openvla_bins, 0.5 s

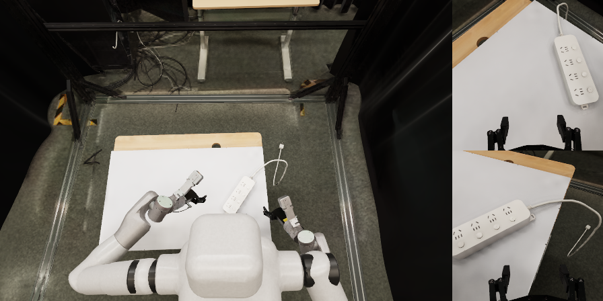R 211 250 1246, -36 -39 85, 90 -39 20, 70. L -124 180 1214, 44 -12 89, 72 64 -27, 70. Camera 1368, 0 -39 -92

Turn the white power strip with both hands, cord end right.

118 110 136 118 108 61 255 143 143 136 111 112 129 255
